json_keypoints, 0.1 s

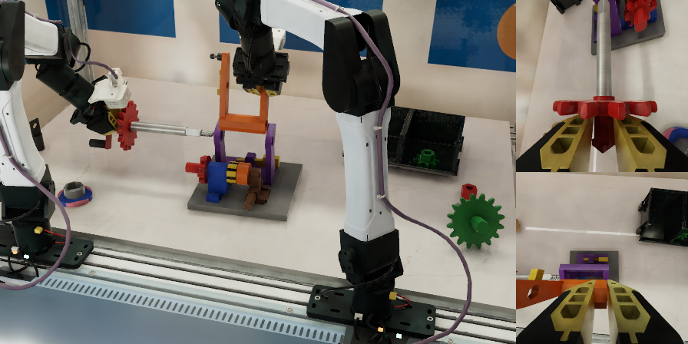R 319 -40 222, 52 3 -85, 7 -100 0, 12. L 294 265 121, 36 -56 -75, -92 -7 -39, 22. Camera -816 -344 756, 82 23 -52, 27 -96 0
{"right": {"points": [256.8, -43.7, 324.2, 318.3, -23.7, 221.9, 320.4, -55.5, 221.9]}, "left": {"points": [250.7, 332.0, 210.8, 274.9, 263.8, 112.8, 313.3, 266.7, 129.3]}}

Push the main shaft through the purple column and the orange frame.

{"right": {"points": [257.4, -41.1, 319.2, 318.0, -27.0, 216.1, 319.2, -46.9, 216.0]}, "left": {"points": [250.7, 331.9, 210.9, 285.0, 264.4, 117.3, 303.3, 265.7, 125.2]}}
